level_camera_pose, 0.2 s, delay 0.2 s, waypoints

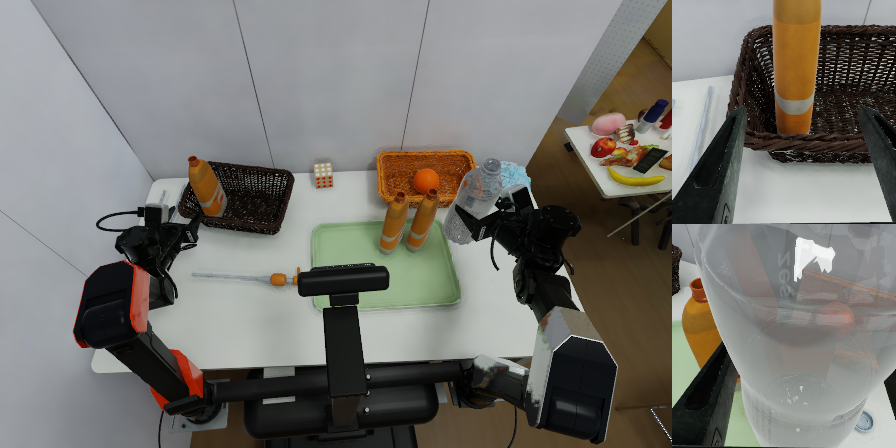R 282 607 455, -45 17 88, 89 0 46, 73. L -392 708 511, 14 17 98, 99 0 -14, 66. Camera 863, -2 83 56, 100 2 0
R570652364455517588589500546073 L402677378514517598599500486066

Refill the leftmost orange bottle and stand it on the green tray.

R571652364455516588589500546033 L405679393514517598599500486066
